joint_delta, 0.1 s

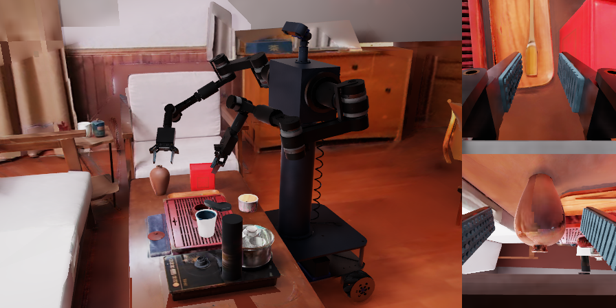R joints -29 33 -51 154 61 73, 567 -366 124, 29 73 -61, -93 37 -1, 81. L joints 14 103 -70 124 -70 103, 369 -129 155, 37 -27 -89, -21 -96 20, 36. Camera 945 1679 919, -32 -88 -34, -94 34 0

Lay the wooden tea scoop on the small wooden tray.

R508489491494509508503 L500500500500500500501
